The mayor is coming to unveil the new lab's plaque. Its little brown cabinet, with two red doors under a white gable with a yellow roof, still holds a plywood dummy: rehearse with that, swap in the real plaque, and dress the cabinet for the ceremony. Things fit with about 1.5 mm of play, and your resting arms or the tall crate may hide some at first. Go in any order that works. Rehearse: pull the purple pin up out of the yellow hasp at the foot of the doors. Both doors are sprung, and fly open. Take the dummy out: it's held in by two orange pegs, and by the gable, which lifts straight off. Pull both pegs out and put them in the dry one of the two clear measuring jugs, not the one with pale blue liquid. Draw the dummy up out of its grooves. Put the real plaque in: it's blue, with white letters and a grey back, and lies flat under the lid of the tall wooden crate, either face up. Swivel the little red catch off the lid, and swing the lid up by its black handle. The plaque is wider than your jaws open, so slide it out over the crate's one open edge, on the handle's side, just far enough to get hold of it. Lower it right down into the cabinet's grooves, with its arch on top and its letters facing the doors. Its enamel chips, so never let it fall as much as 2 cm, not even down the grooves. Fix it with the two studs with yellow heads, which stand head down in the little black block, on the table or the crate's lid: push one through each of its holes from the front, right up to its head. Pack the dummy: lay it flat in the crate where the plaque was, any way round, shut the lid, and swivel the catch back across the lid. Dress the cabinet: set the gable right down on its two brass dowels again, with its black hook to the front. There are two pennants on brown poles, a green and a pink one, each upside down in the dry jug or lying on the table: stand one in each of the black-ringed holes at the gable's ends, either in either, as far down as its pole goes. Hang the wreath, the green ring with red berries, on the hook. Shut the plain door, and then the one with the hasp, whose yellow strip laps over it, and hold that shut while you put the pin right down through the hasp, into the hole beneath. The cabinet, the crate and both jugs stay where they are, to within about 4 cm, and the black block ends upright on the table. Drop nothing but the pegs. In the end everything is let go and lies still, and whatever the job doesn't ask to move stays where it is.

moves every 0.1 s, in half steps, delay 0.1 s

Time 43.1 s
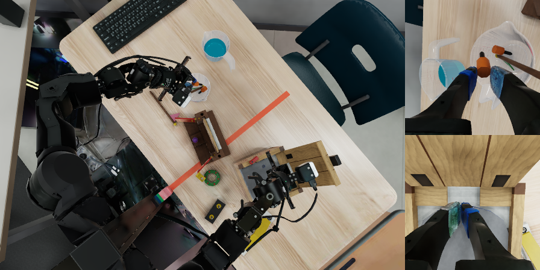C586 R560729236545588519539500408000e504695185 L492738306565576505443554438015e412678283

L497518505493502505490
L497518507493502505490e516490511
L495518505493502505490e518488511
Re493504505 L495514505
Re493504505 L498508502
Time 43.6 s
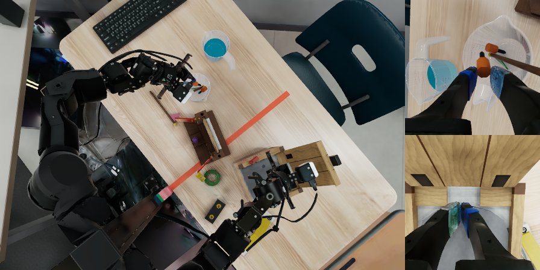C586 R560729236545588518539499408000e504695185 L491742307562578499440547435015e415678284

L499506496
L499504496
L497504496
L500504498
hold
